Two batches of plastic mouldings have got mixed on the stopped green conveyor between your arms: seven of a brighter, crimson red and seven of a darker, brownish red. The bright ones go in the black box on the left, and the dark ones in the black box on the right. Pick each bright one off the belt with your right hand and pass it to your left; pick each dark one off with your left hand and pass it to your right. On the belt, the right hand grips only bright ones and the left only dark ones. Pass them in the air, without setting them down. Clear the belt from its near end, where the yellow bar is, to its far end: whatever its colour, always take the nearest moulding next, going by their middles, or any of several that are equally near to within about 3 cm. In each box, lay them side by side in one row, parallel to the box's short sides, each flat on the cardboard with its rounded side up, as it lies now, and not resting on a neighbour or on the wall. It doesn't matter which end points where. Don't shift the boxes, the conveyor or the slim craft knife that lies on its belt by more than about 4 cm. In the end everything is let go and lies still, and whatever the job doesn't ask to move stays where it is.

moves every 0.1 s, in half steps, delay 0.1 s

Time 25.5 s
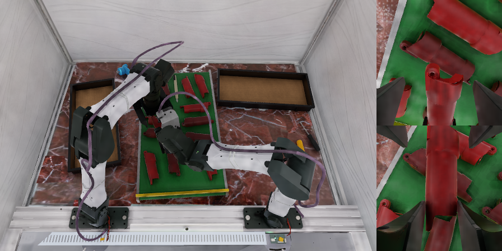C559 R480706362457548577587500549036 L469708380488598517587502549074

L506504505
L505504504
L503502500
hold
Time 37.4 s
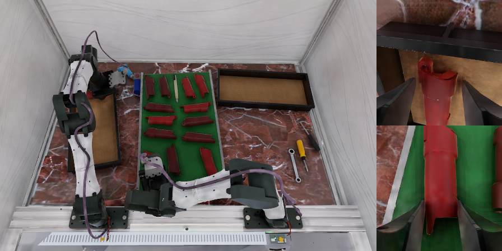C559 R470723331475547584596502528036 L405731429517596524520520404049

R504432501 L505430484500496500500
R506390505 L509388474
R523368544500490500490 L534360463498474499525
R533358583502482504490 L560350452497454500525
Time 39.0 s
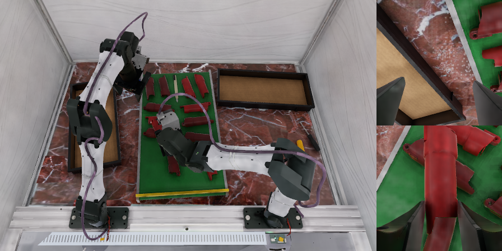C559 R481708360457551575587500549036 L445702404502598520595505469074

R495486516505500504490 L576460419506402499500
R497486518505502504490 L574464418506402499500
R497486518505502504490 L572470424510406500500
R497486518505502504490 L570478427512408501500
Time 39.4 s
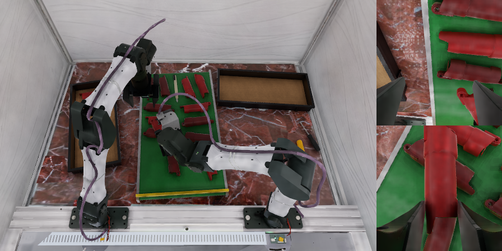C559 R481708360457551575587500550036 L459701392497599516599502510074

R497486518505502504490 L554500435512422501500
R498486516505502504490 L542516449515436503500
R497486515 L523526468516456505500
R496486509 L514528488519470504500
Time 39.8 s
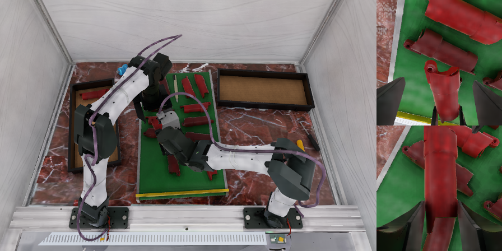C559 R481708361457550575587500549036 L469705380491599511592503540074

R495488506 L506514505520482502500
R495488506 L503502510520488502500
R495488506 L502484514522492504500
R495488506 L499476512519494504500
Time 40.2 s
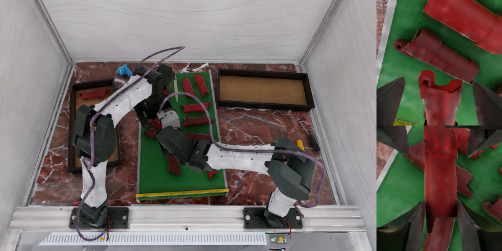C559 R481707361457550575587500549036 L471712377491599511588503548074

R495490506 L496470509518496506500
R495488506 L494470508515498506500
R495490506 L492472504515498506500
R495490506 L492472504514498508500
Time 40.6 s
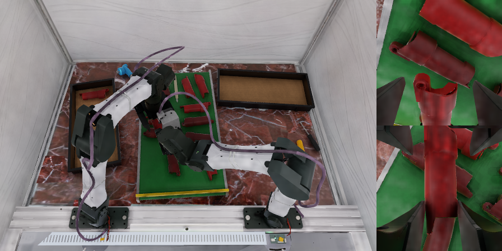C559 R481707361457550575587500549036 L471713378491599512587501549074

R496490505 L492472504514498508500
R496490505 L492472504514498508500
R496488505 L492470504514498508500
R496488505 L493472503514498508500
R496488505 L493470503514498508500
R496488505 L493470503514498508500
R496488505 L493472503513498507500
R496488505 L492470504513498507500
R496490505 L492472504513498507500
R496490505 L493472503513498507500
R496490505 L493470503513498507500
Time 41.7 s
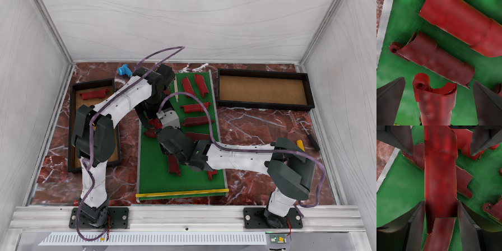C559 R481707361457550575587500549036 L471713378491599513587501549074

R496490505 L493470503513498507500
R498490506 L493472503513498507500
R498492506 L493470503513498507500
R498492503 L493472503513498507500
R498492503 L493472503513498507500
R498492503 L493470503513498507500
R498492503 L493470503513498507500
R498492503 L493470503513498507500
R499496502 L494474501509498501500
R502500501500500500490 L496476499504498498500
L494480498
L498484496
L498486496
